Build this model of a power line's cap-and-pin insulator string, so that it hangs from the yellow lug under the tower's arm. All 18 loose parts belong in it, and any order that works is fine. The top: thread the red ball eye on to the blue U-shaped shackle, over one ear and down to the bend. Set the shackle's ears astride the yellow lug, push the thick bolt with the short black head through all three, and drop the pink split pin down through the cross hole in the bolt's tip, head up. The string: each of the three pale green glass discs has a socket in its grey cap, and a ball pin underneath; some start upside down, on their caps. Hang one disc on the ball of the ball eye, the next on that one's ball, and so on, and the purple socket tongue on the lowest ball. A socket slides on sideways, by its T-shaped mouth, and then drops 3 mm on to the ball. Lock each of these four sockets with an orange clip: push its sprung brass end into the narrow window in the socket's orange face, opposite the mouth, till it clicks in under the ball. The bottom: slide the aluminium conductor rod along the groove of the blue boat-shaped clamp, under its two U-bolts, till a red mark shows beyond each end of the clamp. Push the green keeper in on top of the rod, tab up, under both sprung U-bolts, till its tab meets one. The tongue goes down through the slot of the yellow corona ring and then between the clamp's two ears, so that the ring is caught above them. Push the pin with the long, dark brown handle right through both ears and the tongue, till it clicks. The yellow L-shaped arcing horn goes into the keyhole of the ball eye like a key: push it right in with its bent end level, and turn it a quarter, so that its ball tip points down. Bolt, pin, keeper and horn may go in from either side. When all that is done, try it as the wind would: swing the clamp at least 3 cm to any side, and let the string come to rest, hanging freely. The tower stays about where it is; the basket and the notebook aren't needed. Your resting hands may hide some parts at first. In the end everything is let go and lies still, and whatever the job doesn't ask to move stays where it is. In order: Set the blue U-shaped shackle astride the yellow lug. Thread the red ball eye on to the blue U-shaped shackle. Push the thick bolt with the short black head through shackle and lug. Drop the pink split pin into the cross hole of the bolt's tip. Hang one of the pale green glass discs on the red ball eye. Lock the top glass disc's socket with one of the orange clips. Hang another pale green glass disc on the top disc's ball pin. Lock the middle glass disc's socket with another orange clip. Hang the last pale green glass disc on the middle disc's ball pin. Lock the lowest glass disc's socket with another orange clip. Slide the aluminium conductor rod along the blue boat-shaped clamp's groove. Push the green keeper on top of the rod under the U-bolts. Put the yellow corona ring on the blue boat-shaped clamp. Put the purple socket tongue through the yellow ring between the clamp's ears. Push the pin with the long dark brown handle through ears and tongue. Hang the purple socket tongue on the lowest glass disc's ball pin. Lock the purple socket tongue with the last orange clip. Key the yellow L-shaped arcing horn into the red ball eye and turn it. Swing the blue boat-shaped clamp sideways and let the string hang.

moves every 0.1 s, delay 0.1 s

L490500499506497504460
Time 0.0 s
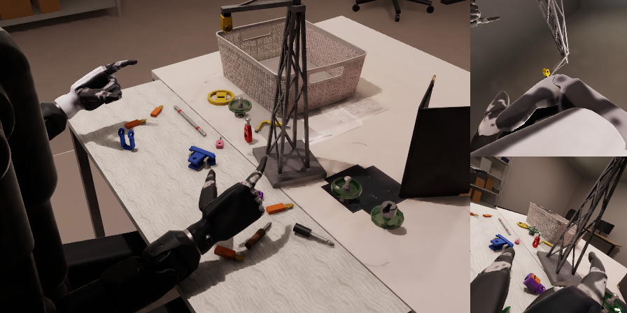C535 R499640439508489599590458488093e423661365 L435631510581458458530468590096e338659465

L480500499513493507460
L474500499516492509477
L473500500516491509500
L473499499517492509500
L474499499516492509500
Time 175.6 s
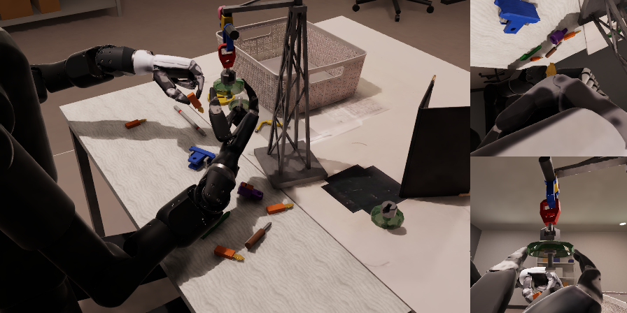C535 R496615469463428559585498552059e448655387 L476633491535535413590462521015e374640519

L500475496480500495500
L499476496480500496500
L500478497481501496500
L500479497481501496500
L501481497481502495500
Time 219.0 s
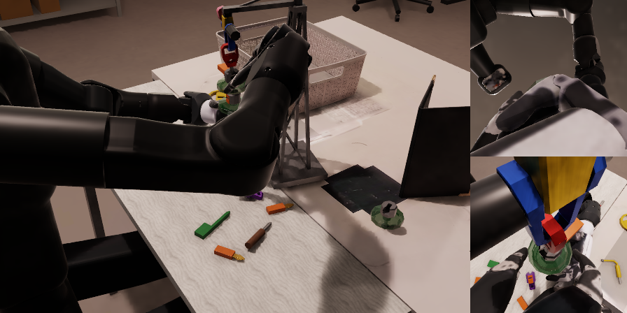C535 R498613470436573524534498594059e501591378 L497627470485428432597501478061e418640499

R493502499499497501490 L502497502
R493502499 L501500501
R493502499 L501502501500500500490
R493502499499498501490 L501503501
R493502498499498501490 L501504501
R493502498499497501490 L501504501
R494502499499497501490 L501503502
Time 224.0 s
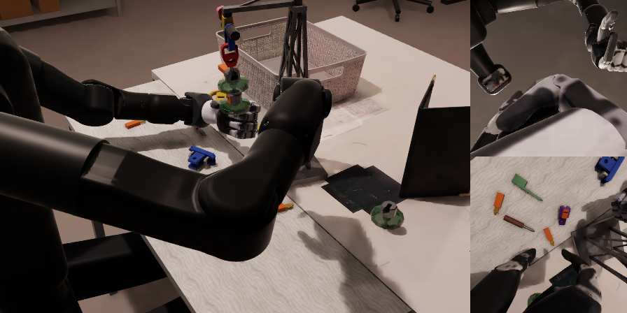C535 R515631439489599512504489599034e499594352 L498627470485428433598500478061e419639498

R497521498503494484500
R494521499503492485500
R493520500503492485500e497501491
R494523500502492485500e498500493
R497524499500493484500
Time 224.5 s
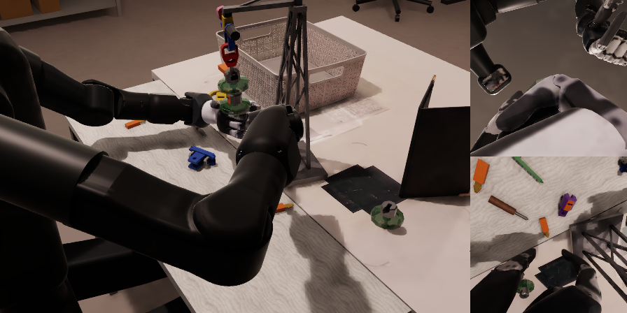C535 R514640440513598517489484598034e498598348 L498627470485428433598500478061e419639498

R500526501500495483500
R499531501499495483500
R495533501499495485500e498511502
R495529502500496487500e498509503
R496519502500497491500
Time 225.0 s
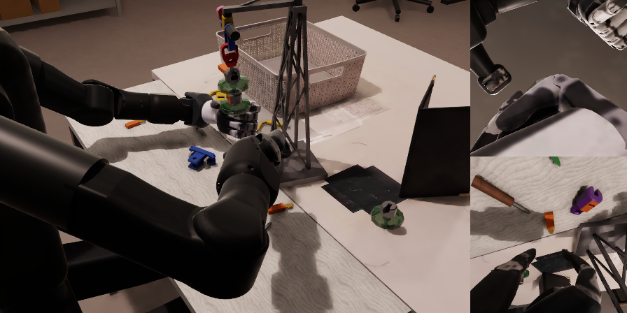C535 R516652439542589519477491597034e496602348 L498627470485428433598500478061e419639498

R497514503500497491500
R497514502500497490500
R494516501500497492500
R494513501500498495500
R495511501500498495500
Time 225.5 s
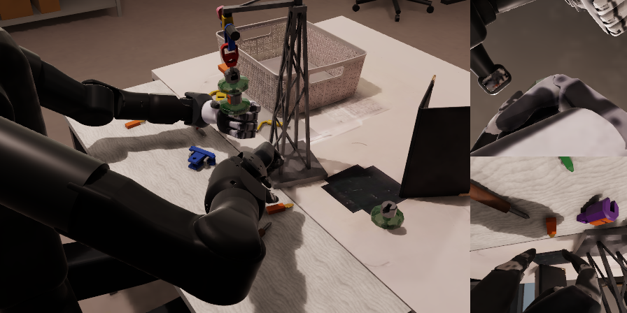C535 R516658440556580521471495596034e496606349 L498627470485428433598500478061e419639498

R496510501500498493500
R496511501500497492500
R495512500500498493500
R495510500500499495500
R496507500
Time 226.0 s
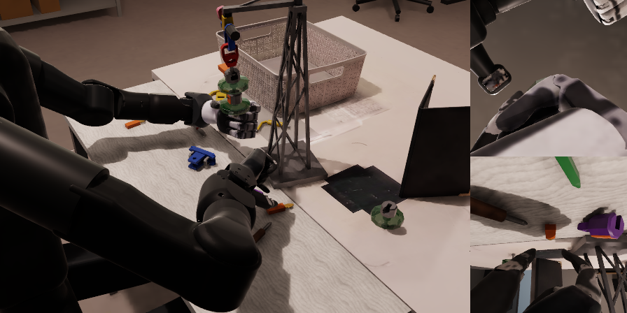C535 R515662441566571523468499595034e494609349 L498627470485428433598500478061e419639498

R497504500
R499502500
R499502499
R499502499
hold
hold
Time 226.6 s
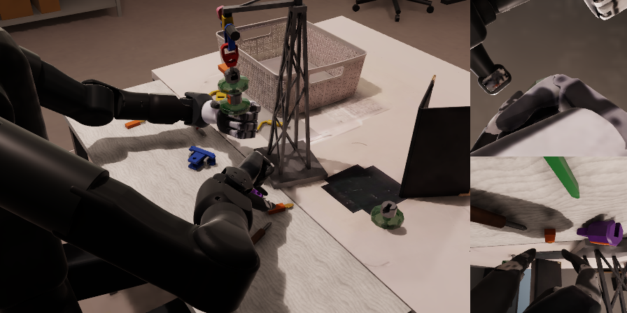C535 R515663441566571523467500595034e494610349 L498627470485428433598500478061e419639498

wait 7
R503506501
R505510502
R505512502
R504510502
R503508502
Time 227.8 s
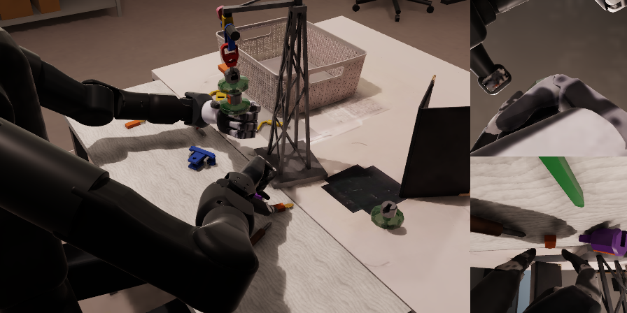C535 R516667441566571523467500595034e494612350 L498627470485428433598500478061e419639498

R502507501
R502507501
R502508501
R501506501500499500487
R500504501500499500487
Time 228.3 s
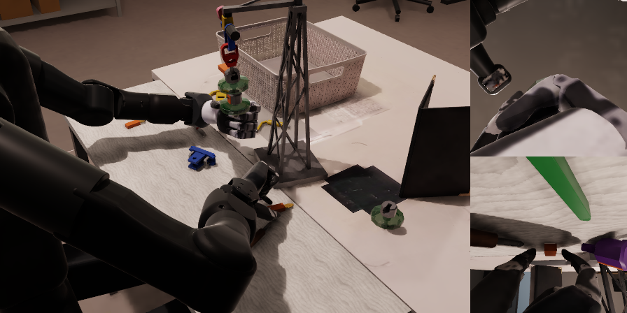C535 R517670442566571523467500594031e493614351 L498627470485428433598500478061e419639498

R500502501500499501487
R500502500500500501493
R500501500500500500489
R500501500500500500493
hold
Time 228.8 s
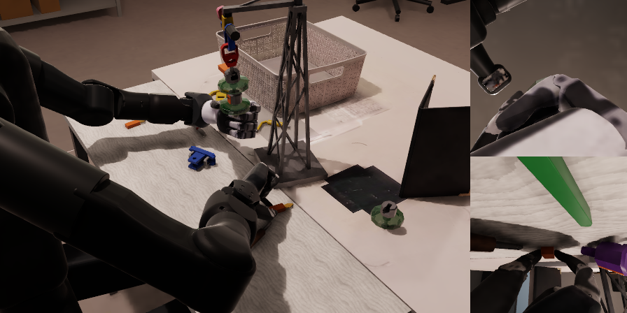C535 R517670442566571524467499594015e493614352 L498627470485428433598500478061e419639498

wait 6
R500490501
R501479501
R490470508501500501490
R483464514502500501490
R470462519503499502490
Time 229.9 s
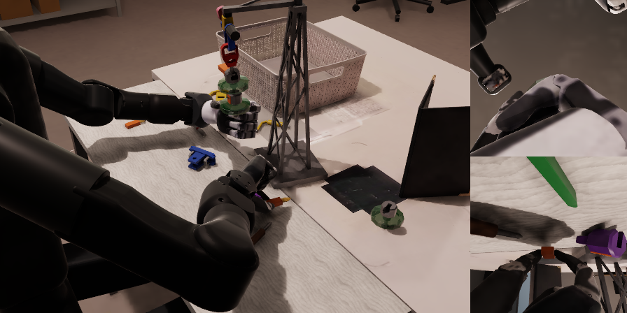C535 R513663444564573522468499595015e494611352 L498627470485428433598500478061e419639498

R464461519503498502490
R460460517502497502490
R460459516502496502490
R460458516502496501490
R460458517502496500490
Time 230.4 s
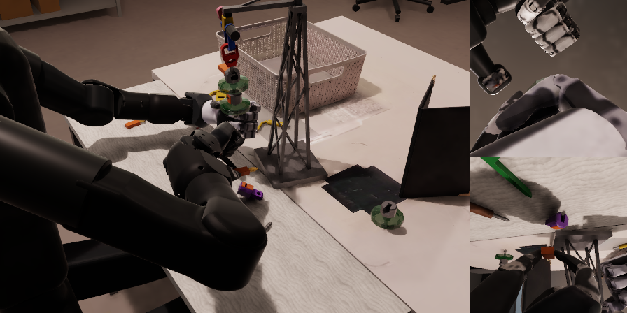C535 R498649448561576523467498594015e497608357 L498627470485428433598500478061e419639498

R458458516502494499490e505493528
R458457514502493498490e505492530
R470457519501492496490
R481458526501490493490
R495462527502492492490
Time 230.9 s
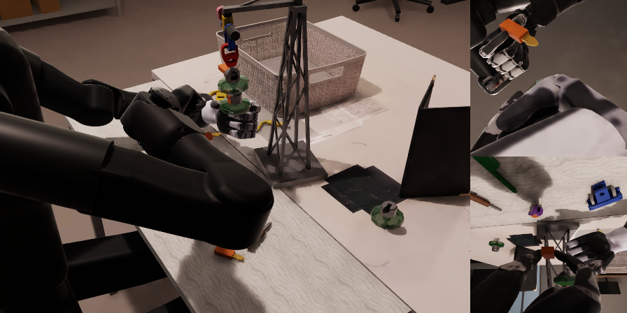C535 R481632454560575527459499591015e499603369 L498627470485428433598500478061e419639498

R501468523501494493490
R505480515501497496490
R506488509502499498490
R506495505
R507497504
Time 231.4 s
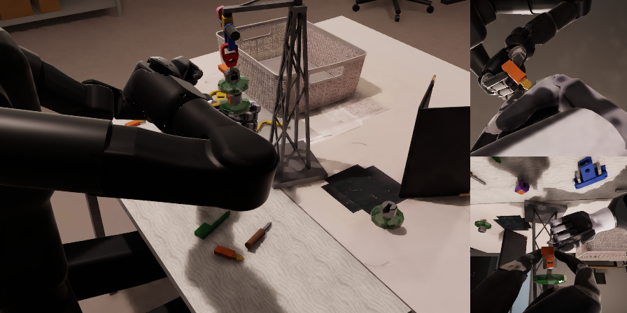C535 R482623462563571532454500589015e501595376 L498627470485428433598500478061e419639498

R505497503
R503496501
R500496500
R500496500
R500497500
R500497500
R500497500
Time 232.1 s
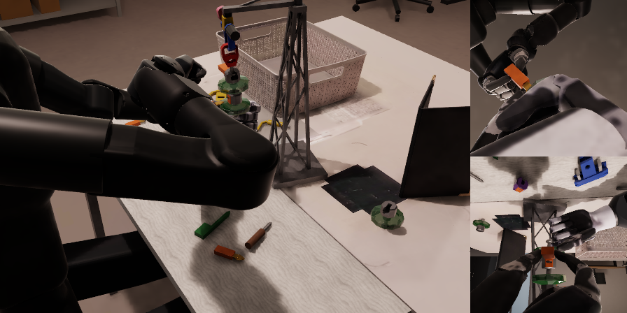C535 R483623463563571532454500589015e501595376 L498627470485428433598500478061e419639498

hold
hold
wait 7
R501500500499501499490
R501499501
hold
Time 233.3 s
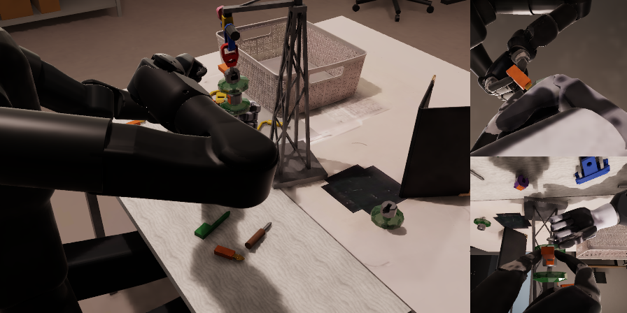C535 R484622463564570532455501589015e501594376 L498627470485428433598500478061e419639498

hold
hold
hold
hold
hold
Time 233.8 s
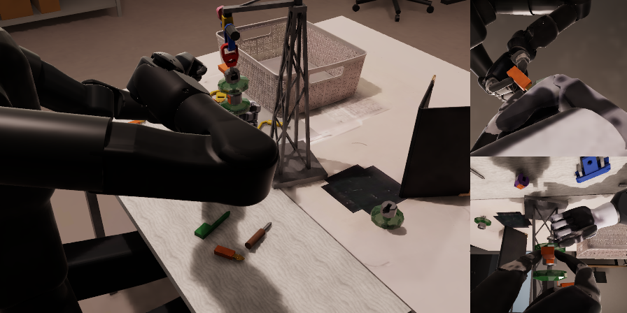C535 R484622463564570532455501589015e501594377 L498627470485428433598500478061e419639498

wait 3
R502499500
R505499501
R506499502
R506499502
R505499502
R506499502
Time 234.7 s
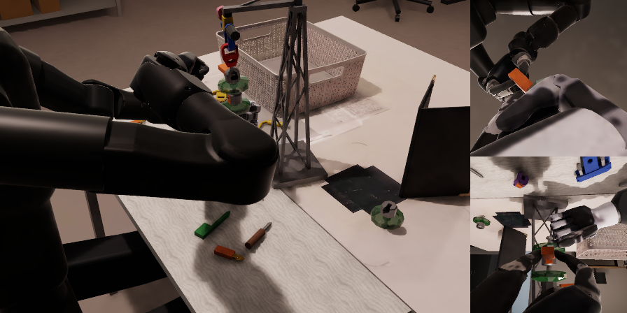C535 R485622464564570531454502589015e501594377 L498627470485428433598500478061e419639498

R506499502
R506499502
R504499501
R503499500
R503499500
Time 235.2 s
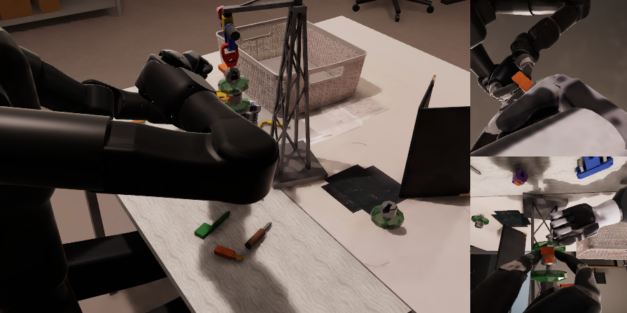C535 R487622465563571532454502589015e501593376 L498627470485428433598500478061e419639498

R503499500
R502499500
R502499500
R502499500
hold
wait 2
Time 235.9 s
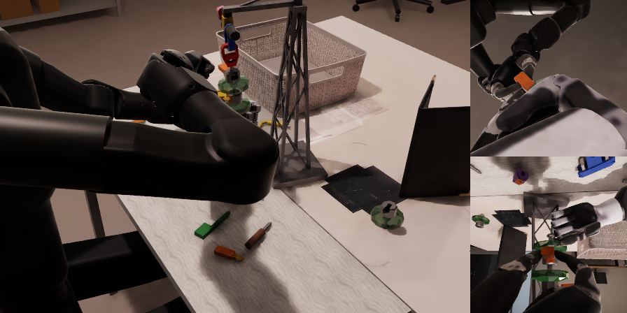C535 R487622465564570531455502589015e501593376 L498627470485428433598500478061e419639498

R503500501 L499501500
R507499502500501499490
R509499502 L499501500
R509499502500502499490 L498501499
R510499501506503502490 L497501497500502499490
R510499501511503504490 L495500496
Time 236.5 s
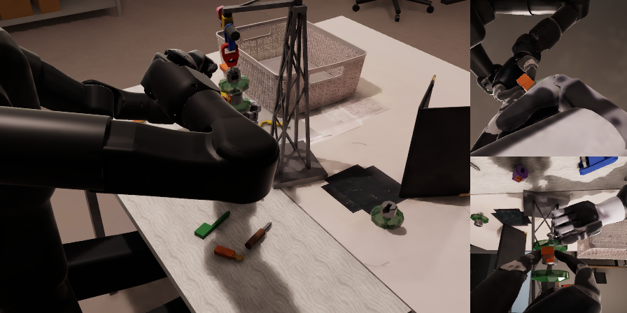C535 R489622466563570533454500589015e501593376 L497627470485427433598500478061e419640498

R511499499503503501490 L496500496
R511500498493504496490 L496501497
R512497500488504492490 L495500496500502499490
R511496502488504491490 L495500496500503499490e500497504
R515495501498499496490 L494499495500503499490e500497504
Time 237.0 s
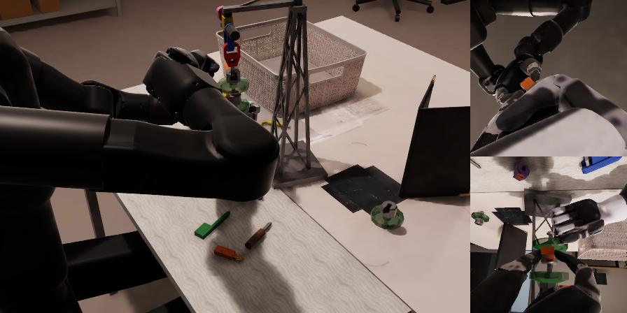C535 R490622466565570529454506589015e501592376 L497627470485427433598500478061e418640498

R518495499506496501490e502491478 L493500493502504498490
R521497495508497502490e502493473 L493500492502504498490
R520497496504508499490 L493500489502505498490
R519496499501517497490 L493499490501505498490
R517496502501520497490 L492499491501505498490
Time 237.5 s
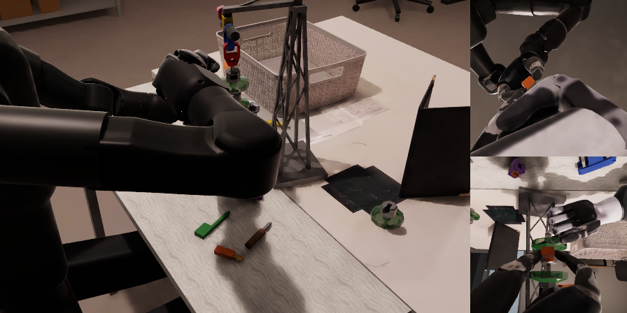C535 R490622466563570533452502588015e502589374 L497627470485427433598500478061e418639500

R517496503501520497490 L491499491501505497490
R519496500501509498490 L491499491501505497490
R520496497501498498490 L491499491501505497490
R521496495 L490500489501505498490
R521497495501505498490 L491500488501505498490
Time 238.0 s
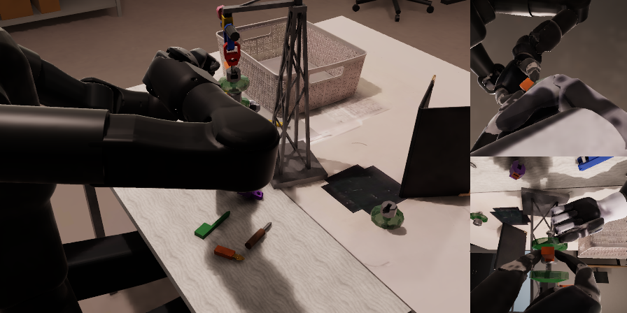C535 R490622467564570532454502589015e502590378 L497627471486427433598500479061e418639500

R520497496501507498490 L491500489501506498490
R520496497501506498490 L490499489501506498490
R520496497501506498490 L490499489501506498490
R520496497501507498490 L491500489501505498490
R520497497501507498490 L491500489501505497490
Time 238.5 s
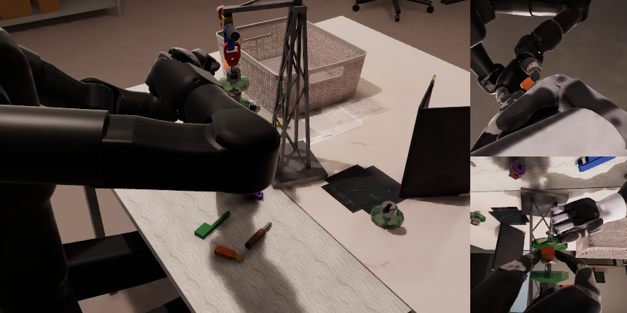C535 R490622467564570532453502588015e502589376 L497627471486427433598500479061e418639500

R520497497501507498490 L491499489501505497490
R516497498501506498490 L493499492501504498490
R513498498500505498490 L494500494500504499490
R510498498500504499490 L496500495500503499490
R508499499500503499490 L497500496500502499490
R505499499500502499490 L498500498500501500490
R503500499500501500490 L499500500
R502500500 L500500500500500500490
R502500500
R503500499
R503500499500501500521 L500500500500500500521
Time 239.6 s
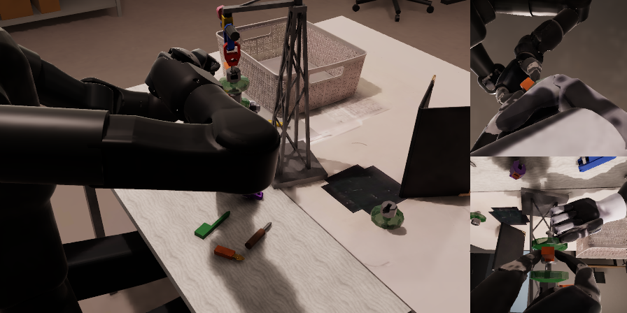C535 R490622467564570532454502589015e502589376 L497627471486427433598500479061e418639500

R503500500500501500521 L500500500500500500521
R503500500500501500515 L500500500500500500511
R500501499500500500505
hold
hold
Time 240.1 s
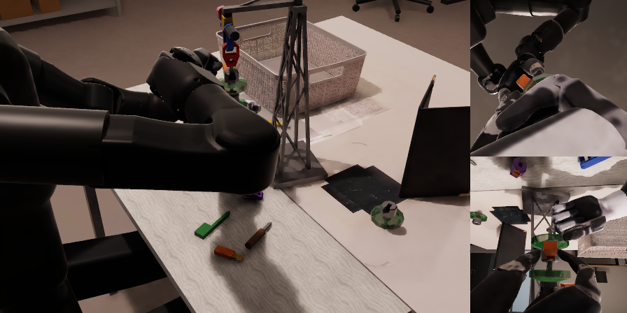C535 R491621467564570531455502589023e502589376 L497627471486427433598500479069e418639500

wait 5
R492494497 L499505508
R483489494 L498510517
R477490493501500505540 L501504524501497502461
R476493494503500510540 L504494527502494504461
R481498495504502515534 L502479520508490502482
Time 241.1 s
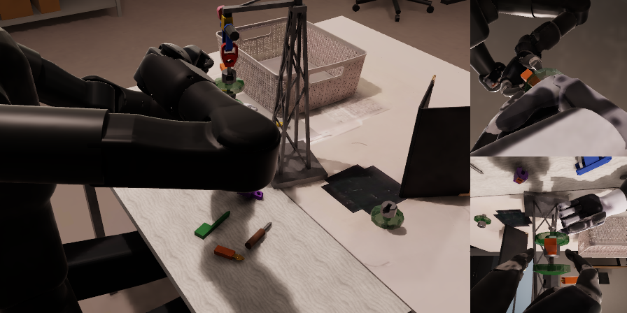C535 R485618464560573532456497590057e502590376 L497630476489428432598504480034e417638502

R484503495504503518518 L498472515513487501500
R486505495503504519510 L489473510515487499500
R487505494503504519500 L486478510515487499500
R488504493504504519500e495529490 L485482512514487499500
R490504492504504519500e493533488 L485483513514487498500
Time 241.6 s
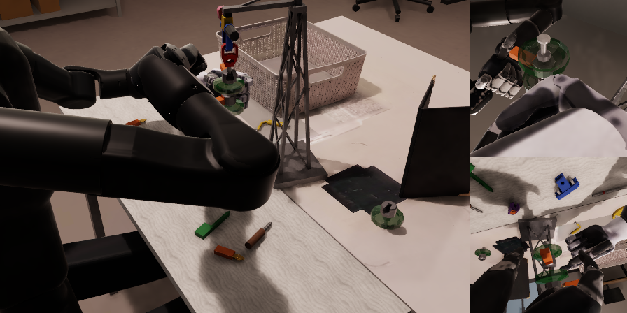C535 R478617462538586535466478591072e501596373 L496618482508445417600506505034e403636514

R490507490503504520500 L485483514514486497500
R490507489503504520500 L485483514514485497500e469484525
R493503489504505520500 L489489509509491498500e479484520
R495503487503505520500e489531485 L492497503504498500500
R497503486503505519500e486534484
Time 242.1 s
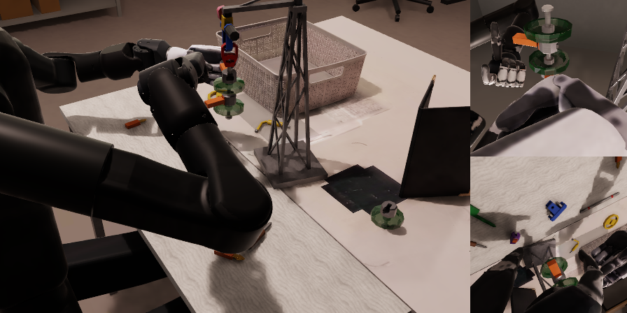C535 R475617458511591539484463591072e497608366 L491613487523461411597501524034e392632522

R496506485503505520500
R495507484503505520500 Le500492506
R498505483503505520500 Le500490507
R501505482503505520500e481528480
R504506483503505520500e479530481
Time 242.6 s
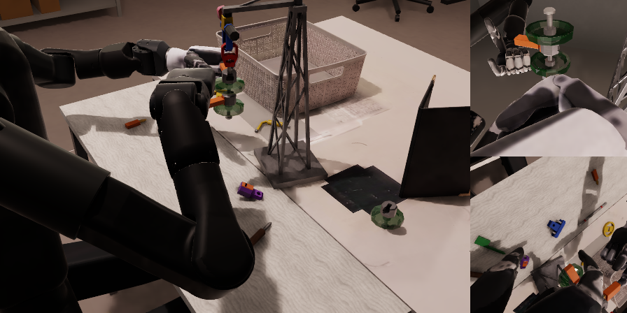C535 R474617450485588545504455589072e492619357 L491613487522460411597501524034e392630524

R502508486502502521500
R501509490501500521500
R506504495502499520500
R508502499502497520500 Le500492505
R512499503503497520500 Le500492505
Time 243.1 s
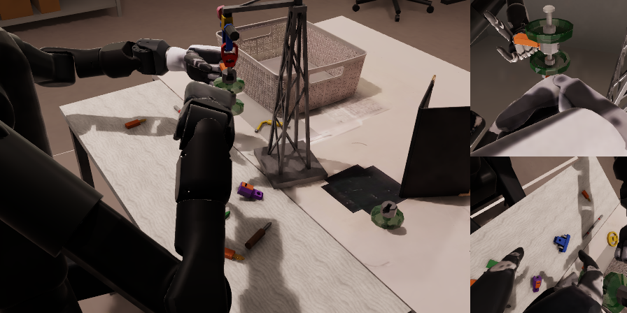C535 R476619446455576547519457588072e486627352 L491613487522459411597501524034e392629524

R514497505503497519500
R517493505505499519500
R520491504506500519500
R523490504506501519500
R526490504506503519500
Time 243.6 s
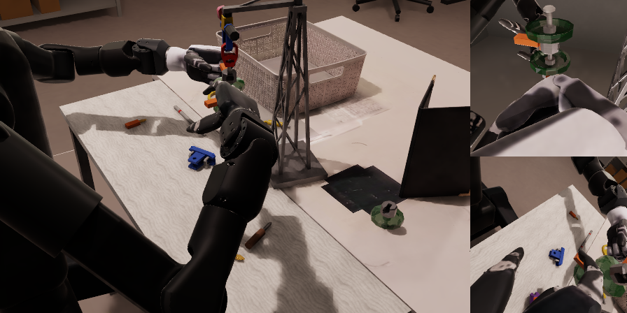C535 R485615447432553551532458585072e484629354 L491613487522460411597501524034e391628525

R528489505506504519500
R529488505506504518500
R526492510503504518500
R522495515501503519500 Le501495503
R514499521498500520500 Le501494503
